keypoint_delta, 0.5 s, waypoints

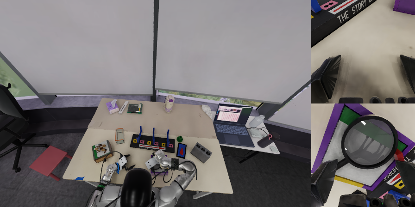R 48 931 280, -1 100 6, -50 -6 86, 80. L -154 1004 314, 74 43 51, 54 8 -84, 81. Camera 1019, 2 74 67, 100 -3 0

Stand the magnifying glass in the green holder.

R496469497538498528459502463
